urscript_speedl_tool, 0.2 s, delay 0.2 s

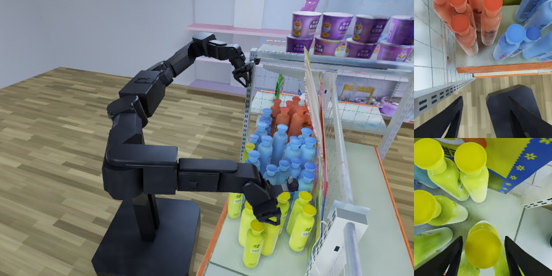R 199 595 470, 53 85 -1, -1 0 -100, 53. L 205 470 1182, 44 88 -20, -41 0 -91, 55. Base. Camera 770, 0 56 83, 100 0 0

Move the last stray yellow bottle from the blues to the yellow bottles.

speedl(in_tool([0.042, 0.008, -0.090, -0.04, -0.06, 0.04]), a=5) # right
rq_move(119) # right
speedl(in_tool([0.000, 0.000, 0.000, 0.00, 0.00, 0.00]), a=5) # left
rq_move(112) # left
set_base([0.000, 0.000, 0.00])
